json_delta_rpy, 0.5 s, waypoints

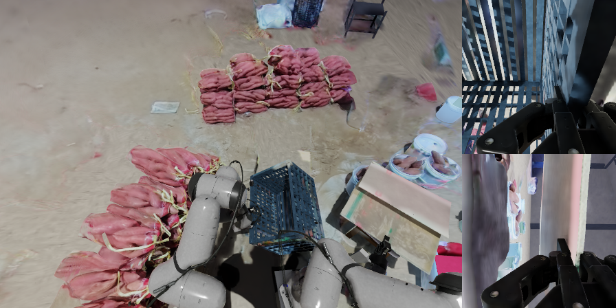R 177 -715 377, 74 -67 1, -1 1 100, 8. L 454 -91 198, 30 -68 -67, 9 72 -69, 12. Camera -93 77 1508, 61 -3 -79, -7 -100 -1

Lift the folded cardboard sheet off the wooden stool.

{"right": {"position": {"x": 8.5, "y": 30.0, "z": 69.4}, "rotation": {"roll": -0.5, "pitch": -1.5, "yaw": 7.9}, "grip": 0.00}, "left": {"position": {"x": -15.8, "y": -59.3, "z": 39.8}, "rotation": {"roll": 13.6, "pitch": 7.3, "yaw": -4.6}, "grip": 0.00}}
